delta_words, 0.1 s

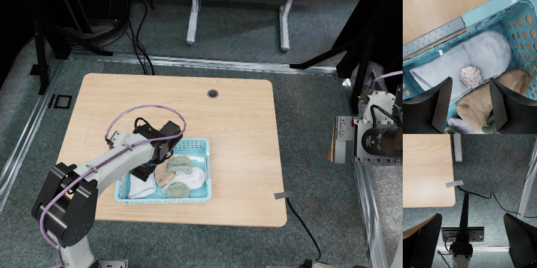R 362 566 244, 3 88 47, 100 -1 -5, 87. L -185 815 307, -53 82 22, 40 1 92, 53. Camera 871, 1 88 47, 100 -1 0

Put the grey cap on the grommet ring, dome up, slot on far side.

R right 0 L left 2 down 15 near 2 tipaway 0 close 1
